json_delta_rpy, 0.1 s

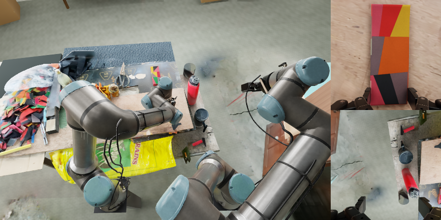R 371 -366 424, 46 0 -89, 1 100 1, 87. L 497 17 15, -1 1 -100, 42 -91 -1, 63. Camera -83 24 1046, 50 -1 -86, -2 -100 0

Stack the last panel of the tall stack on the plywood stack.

{"left": {"position": {"x": 0.2, "y": -0.1, "z": 4.4}, "grip": 0.65}}
